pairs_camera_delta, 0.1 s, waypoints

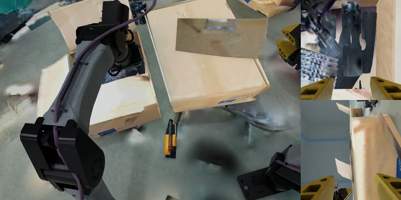R 384 -181 625, -60 -65 46, 24 41 88, 46. L -73 -121 688, 7 1 100, 95 -30 -6, 42. Camera 720, -19 -40 -90

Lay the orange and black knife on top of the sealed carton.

R: position x=+0 y=+0 z=+0 rotation rx=+0.0 ry=-0.1 rz=-0.2 grip=+1 | L: position x=+23 y=+45 z=-46 rotation rx=+2.6 ry=+1.4 rz=+3.3 grip=+1
